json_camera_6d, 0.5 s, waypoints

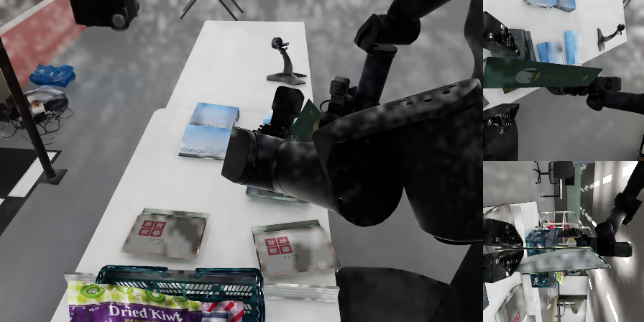R 195 -35 1018, -44 51 -73, -90 -28 34, 2. L 122 -7 875, 36 1 93, 89 28 -35, 69. Camera 764, 0 -78 -63
{"right": {"position": [0.195, -0.035, 1.018], "rotation": [0.034, -0.809, -0.586, -0.896, -0.284, 0.341], "gripper": 0.002}, "left": {"position": [0.122, -0.007, 0.875], "rotation": [0.263, -0.961, -0.088, 0.895, 0.277, -0.351], "gripper": 0.069}}

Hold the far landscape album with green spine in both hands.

{"right": {"position": [0.196, -0.035, 1.018], "rotation": [0.030, -0.809, -0.587, -0.896, -0.281, 0.342], "gripper": 0.000}, "left": {"position": [0.123, -0.005, 0.884], "rotation": [0.264, -0.961, -0.083, 0.896, 0.276, -0.347], "gripper": 0.019}}
